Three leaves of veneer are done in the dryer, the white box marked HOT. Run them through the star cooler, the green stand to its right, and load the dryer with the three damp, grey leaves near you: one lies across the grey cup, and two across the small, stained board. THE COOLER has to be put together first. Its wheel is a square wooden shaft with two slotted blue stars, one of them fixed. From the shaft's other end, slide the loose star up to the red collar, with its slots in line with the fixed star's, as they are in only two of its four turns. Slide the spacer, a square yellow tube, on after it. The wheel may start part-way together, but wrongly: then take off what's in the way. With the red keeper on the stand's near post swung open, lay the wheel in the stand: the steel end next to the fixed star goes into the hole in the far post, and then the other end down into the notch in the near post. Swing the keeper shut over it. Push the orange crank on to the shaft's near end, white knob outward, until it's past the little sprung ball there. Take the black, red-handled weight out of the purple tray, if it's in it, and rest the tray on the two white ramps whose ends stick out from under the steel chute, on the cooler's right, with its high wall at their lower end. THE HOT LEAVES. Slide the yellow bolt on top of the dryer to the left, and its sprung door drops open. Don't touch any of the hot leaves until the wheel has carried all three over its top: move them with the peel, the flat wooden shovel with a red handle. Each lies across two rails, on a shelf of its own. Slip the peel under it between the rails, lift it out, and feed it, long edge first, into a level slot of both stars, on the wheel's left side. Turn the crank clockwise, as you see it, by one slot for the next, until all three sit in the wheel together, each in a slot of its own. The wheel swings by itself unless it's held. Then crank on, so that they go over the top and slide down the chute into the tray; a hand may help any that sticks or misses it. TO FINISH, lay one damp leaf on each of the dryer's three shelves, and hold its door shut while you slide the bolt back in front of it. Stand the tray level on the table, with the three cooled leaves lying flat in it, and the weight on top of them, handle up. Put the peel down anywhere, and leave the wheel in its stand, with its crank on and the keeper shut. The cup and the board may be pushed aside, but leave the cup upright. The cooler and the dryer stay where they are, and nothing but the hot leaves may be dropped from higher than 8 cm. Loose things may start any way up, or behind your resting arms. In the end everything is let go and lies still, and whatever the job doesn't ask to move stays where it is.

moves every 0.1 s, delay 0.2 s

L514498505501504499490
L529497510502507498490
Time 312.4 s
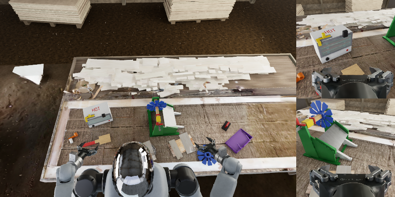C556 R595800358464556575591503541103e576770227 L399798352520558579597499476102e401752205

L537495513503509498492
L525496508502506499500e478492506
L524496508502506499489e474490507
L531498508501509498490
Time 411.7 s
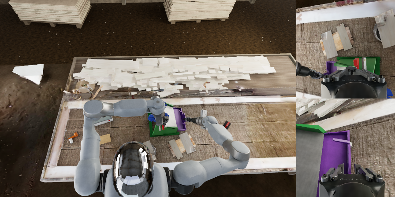C556 R580836416460579547590542507027e621727308 L529781377528596502404528496000e421699363

L503501497
L502500498
Le501493499
Le501493499
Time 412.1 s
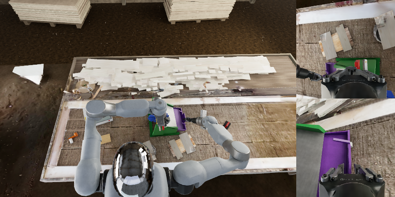C556 R580836416460579547590542507027e621727308 L530782376526597502403526497000e424698363

L501498501
hold
L501498499
L501498499
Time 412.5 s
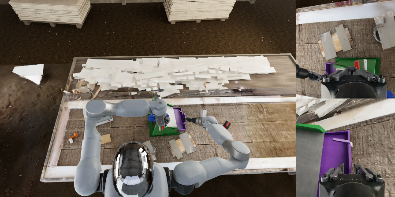C556 R580836416459579547590542507027e621727307 L530782376525597502403525497000e424697363

L501499499
hold
hold
L501499499
L501499499
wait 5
R506488493 L502508500
R512476486 L504517499
R517473486 L504520499
R515471488 L498514499
R512468487 L492507500
R514464488 L489506499
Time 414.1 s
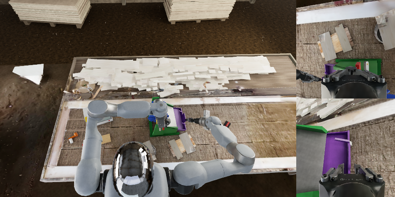C556 R583830412459579547590543507027e623723302 L531786376525597502403526498000e426699363

R509476493 L492505499
R509477493 L491503498
R509472489 L487502499
R514465490 L485502499
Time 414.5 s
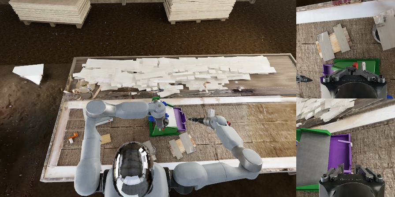C556 R587818407459579546590543507027e626717293 L528788375526597502403526497000e423700363

R510473493 L488502500e489506499
R505487497 L486502504e487506499
R502496499 L483502506
R502499499 L486501505
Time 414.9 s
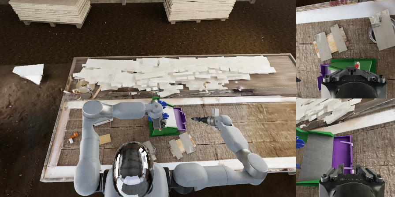C556 R590808403459578547590543507027e627714287 L524788375526597502403526497000e418700363

R502499500 L489502506
R502499500 L490502507
R502499500 L490502510
R502499500 L492501509
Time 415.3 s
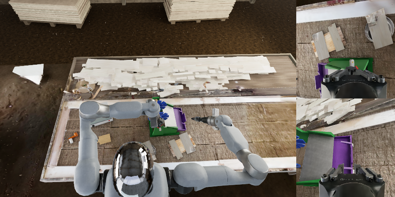C556 R590807403459578547590543507027e627714287 L519788377526597501403526498000e414701362

R502499500 L493501508
R502499500 L494501508
L495501508
L495501509
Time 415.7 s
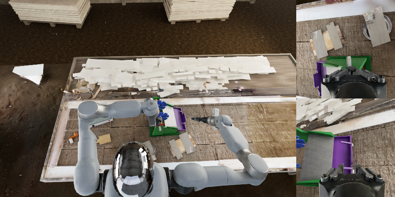C556 R590807403459578547590543507027e627714287 L517788379526597501403526498000e412701362

L495501508
L496501506
L497502504
L498502503
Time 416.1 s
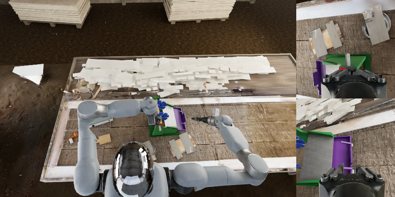C556 R591807403459579547590543507027e627714286 L516788381526597501403526498000e412701362

L498501503
L498501502
L498501502
L498501502
L498501502
L498501502
L498501502
L498501502
L498501502
L499501502
L499500502
L499500502
L499500502
L499500502
L499500502
L499500502
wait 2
L493484498
L487469494
L479470495501498501514
L473483492501499502507
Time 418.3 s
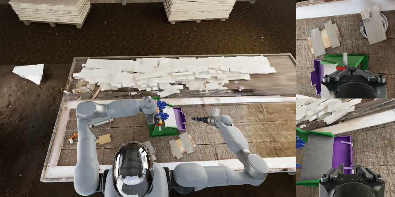C556 R591807403459579547590542507028e627714286 L514788382525597501403525497000e411701361

L468492492500499503505
L481494492
L481496493500499501500e487484492
L473496493500499502500e483482489
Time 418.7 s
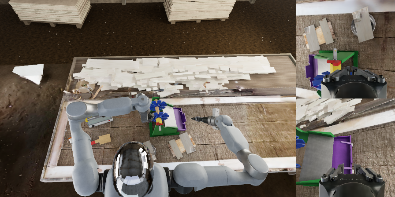C556 R591807403459579547590542507028e627714286 L501779382521598504403522493005e400695357

L466495496500498503500
L481498493
L481501493499500502506
L474502493500500503506e485488489
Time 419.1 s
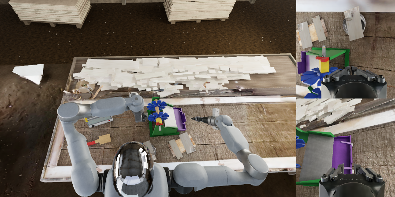C556 R591807403459579547590542507028e627714286 L490778383518598506402518489004e392690353

L466503495500498503500e480487485
L481502493
L481505493500500502500
L475507494500500503500
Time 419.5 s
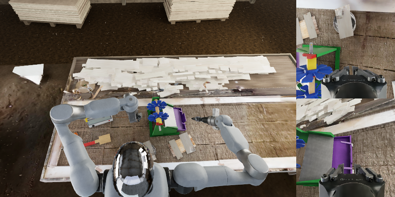C556 R591807403459579547590542507028e627714286 L478778383514599507402515486009e386688349

L467508494500498503500
L481505494e490491490
L482506494500500501507e491491490
L476509495500499502507
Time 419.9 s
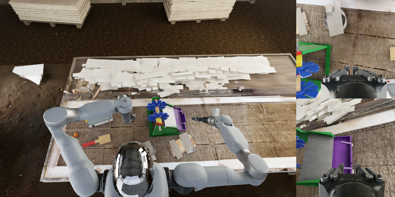C556 R591807403459579547590542507028e627714286 L466781383510599508402511482009e379688344

L469513494499498503506
L483508494
L483508494499500501500
L476511495500499502500
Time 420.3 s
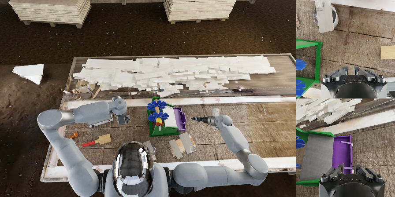C556 R591807403459579547590542507028e627714286 L455785383506599509402508479016e374687340

L469515495500498503500e486500486
L483510493e493496492
L483508494499500501507
L478510496500499502507
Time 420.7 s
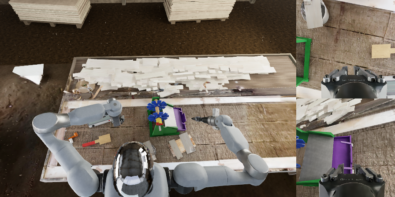C556 R591807403459579547590542507028e627714286 L445789383502599510403504477017e369688336

L470514496500498502505
L484509494
L484510494499499501500
L479512495500499502500
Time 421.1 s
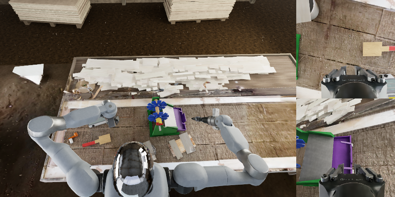C556 R591807403459579547590542507028e627714286 L433793383498599511404501473023e364689331

L471516495499498502500
L484511494
L484510496499499501507
L478512497500499502507
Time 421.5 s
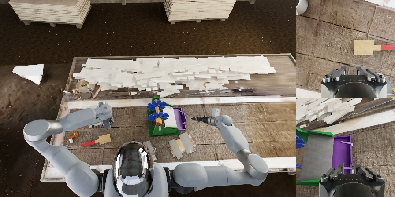C556 R591807403459579547590542507028e627714286 L422798383494599511404498470023e360691326

L471515495500498502505
L484510495
L485510496499499501500
L478512498499498502500
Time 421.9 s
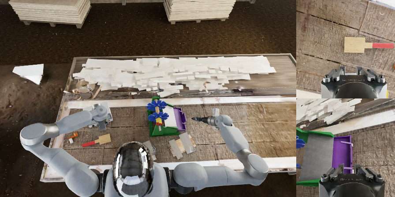C556 R591807403459579547590542507028e627714286 L413802383490599512405495468029e357693322

L470516496499497502500
L484510497
L485510497500499501507
L479512499500499501507
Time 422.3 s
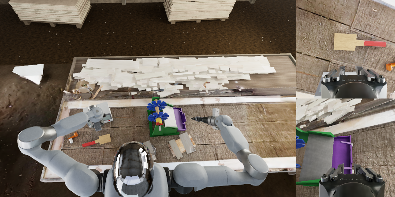C556 R591807403459579547590542507028e627714286 L401806383486598512407491464029e354696318

L471516496499498502505
L483510497
L484510497500499501500
L478512499500498501500
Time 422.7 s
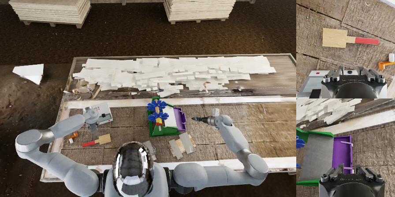C556 R591807403459579547590542507028e627714286 L390811383482598512409488461035e352698314

L471516497499497502500
L484510498e496510492
L484510498500499500507e495511491
L479512500501498501507
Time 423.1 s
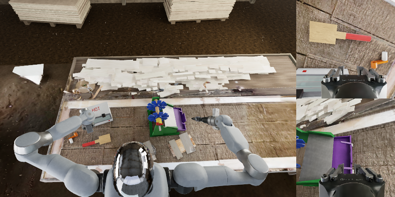C556 R591807403459579547590542507028e627714286 L379815383478597512410485458035e350700311

L472514499500497502505
L485510498
L483510499500499501500
L478512500500499501500
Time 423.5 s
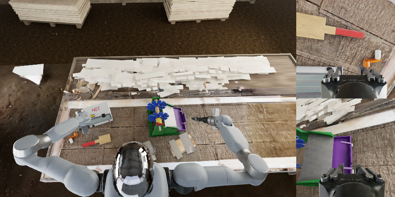C556 R591807403459579547590542507028e627714286 L368819383474596512412482455041e348703308

L473515497500497501500
L483510499e498509496
L488509499500499501507e499509497
L490508501500499501507
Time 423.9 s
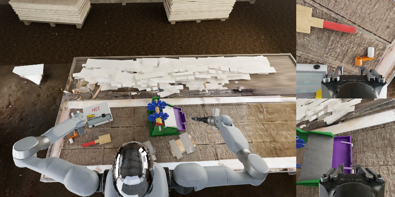C556 R591807403459579547590542507028e627714286 L358824383471595512414480452041e348704306

L491507501500499500505
L494506502
L496505500500500499500
L497505499
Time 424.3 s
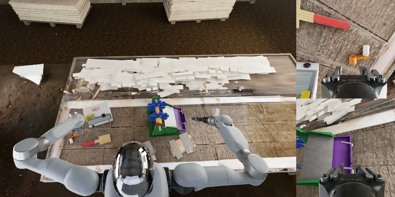C556 R591807403459579547590542507028e627714286 L351826383469594512416478451048e347707305

L500504500499500500500
L501504500
L502504500
L501504500
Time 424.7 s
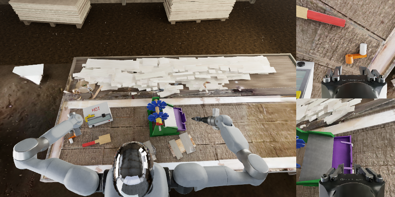C556 R591807403459579547590542507028e627714286 L348828383467594511417477450048e347707305

L502504500500500499500
L504503500
L507502500
L507501500
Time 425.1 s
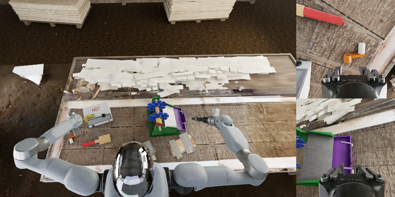C556 R591807403459579547590542507028e627714286 L346828383467594511417477449048e347707306

L508501500
L508502500
L508502501
L508501500
L508501501
L508501501
L508501501
L508501501
L508501501
L507501500
L505501500
L503500500
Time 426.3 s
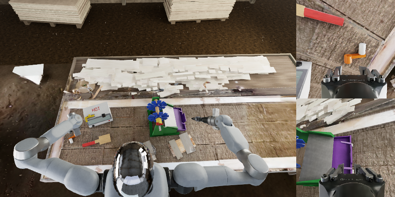C556 R591807403459579547590542507028e627714286 L346829383467594511417477449048e347707306

hold
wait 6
L497513502
L493527504
L488533501500499501500
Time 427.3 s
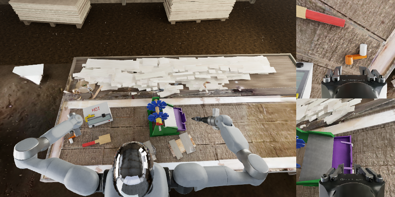C556 R591807403459579547590542507028e627714286 L347830384468594512416478450048e348708307

L485531501
L488524501
L489517501
L493509500499499501460
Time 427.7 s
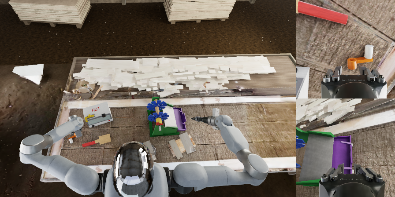C556 R591807403459579547590542507028e627714286 L345841385468594512416478449048e350710312

L496503500500499501460
L498500500500500501463e499504497
L498501499500500501474
L499501498500500500474
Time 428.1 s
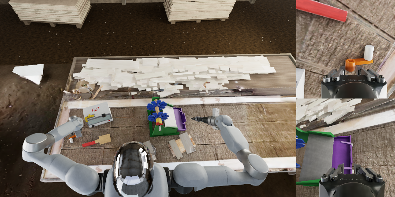C556 R591807403459579547590542507028e627714286 L343844385467594511417477449028e351712315

L498500499500500500474
L498488499
L498476499
L499467502
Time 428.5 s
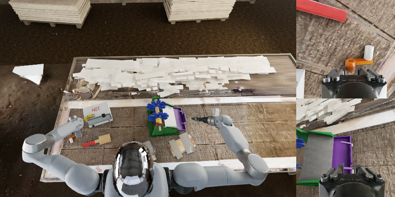C556 R591807403459579547590542507028e627714286 L343844385467594511417477450028e350712313

L502467503
L501480502
L501493502
hold
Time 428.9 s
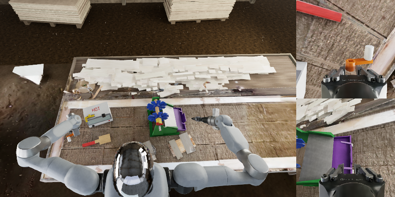C556 R591807403459579547590542507028e627714286 L343833385467594511417477449028e348709308

hold
L498500499
L498500499
hold
L513495497501501500490
L527491495501502499490
L538489495501504497490
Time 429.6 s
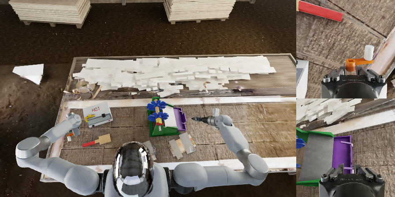C556 R591807403459579547590542507028e627714286 L343832385467594511417477449028e348709307

L525492499501503498490
L524493497502502498490
L529490496502503498490
L538488495502504498490
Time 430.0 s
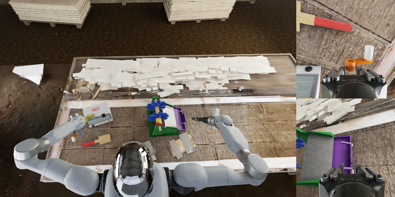C556 R591807403459579547590542507028e627714286 L354829383470594514415480452028e347708305

L526492498501502499490e499505496
L526493497501503498490e499506496
L529492494501503498490
L536490493502504498490
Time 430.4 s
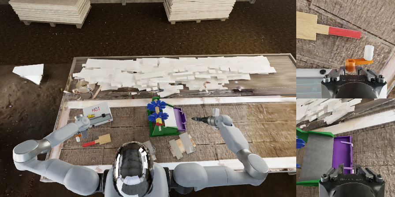C556 R591807403459579547590542507028e627714286 L365825381472595516413482455028e347709304

L525492498502503498490
L525492498501503498490
L529490496502502498490
L538488496502504498490
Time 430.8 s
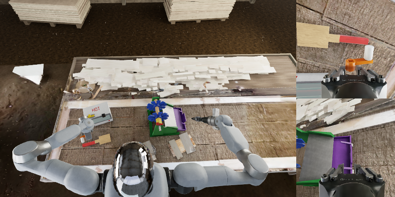C556 R591807403459579547590542507028e627714286 L376823378475595519410485458028e346709303

L526492497501503499490
L526492498501503498490e501504504
L529490496502503498490e501505504
L537489494502504498490
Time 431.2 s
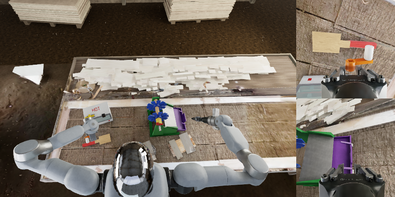C556 R591807403459579547590542507028e627714286 L387819377478595521409488461028e347709305

L525494495501503499490
L526494496501503498490
L530492495501503498490
L538489493501504498490
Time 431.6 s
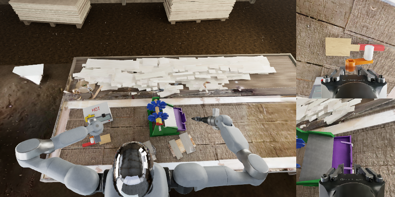C556 R591807403459579547590542507028e627714286 L398816375481595524407490464028e348710308

L524492496
L524492497501503498490
L529490496502503498490
L538488495502504498490
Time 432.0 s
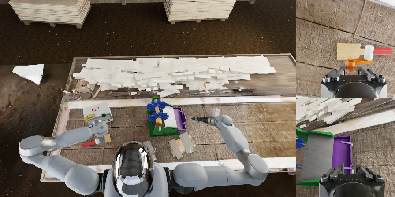C556 R591807403459579547590542507028e627714286 L408813373484595525406493468028e350710312

L525492497501503499490
L524492497502503498490
L529491496502502498490
L537489494502504498490
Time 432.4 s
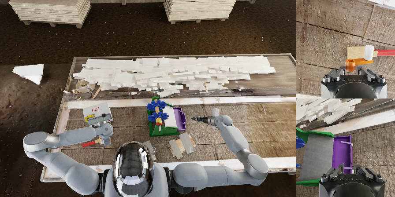C556 R591807403459579547590542507028e627714286 L420810371487595528404496472028e353709319

L524493496501503499490
L523493495501503498490
L529491495501503498490e516489522
L537489494501504498490e522487529
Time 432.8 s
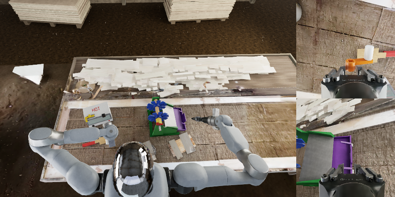C556 R591807403459579547590542507028e627714286 L430807369490595530403498475028e357709325

L523492498502503499490
L522493496501502499490
L529491495501502498490e522488523
L538488495502504497490e527484527
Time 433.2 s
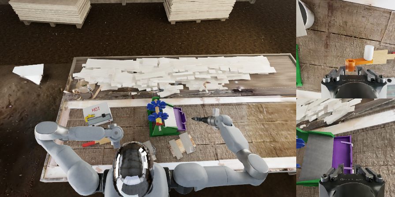C556 R591807403459579547590542507028e627714286 L442804367494595531402501479028e364705334

L523492498502503499490
L523494497501503499490
L530492497501502498490
L537490497502503497490e530485522
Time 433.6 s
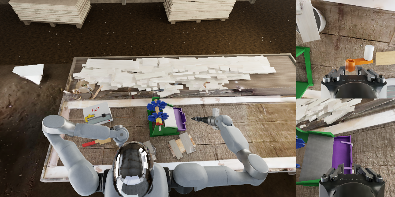C556 R591807403459579547590542507028e627714286 L453800364497594533402503482028e372701342

L523494497501502498490e522481514
L522494500501502498490
L529494499501502497490
L539492500501503495490
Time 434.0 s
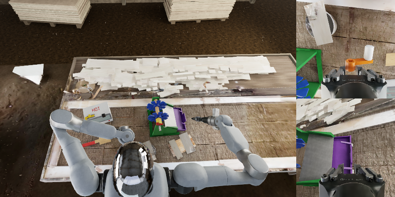C556 R591807403459579547590542507028e627714286 L464798363501594534401507486028e382697348

L525496499500501497490
L525497501500501497490e520492509
L531497501500501496490e523493510
L537494504501501494490
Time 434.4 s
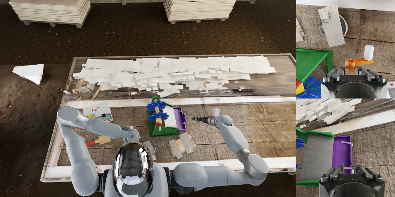C556 R591807403459579547590542507028e627714286 L476796362507594534401511488028e390697353

L524497503501500496490
L525499502500501496490
L532500504499501494490
L539500505499500492490
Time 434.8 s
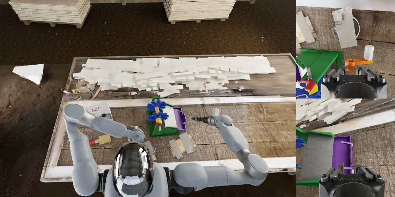C556 R591807403459579547590542507028e627714286 L487794362513593535402517490028e397696356

L525500504499500495490
L525501504499500495490
L532502507498499493490
L536502507498499491490
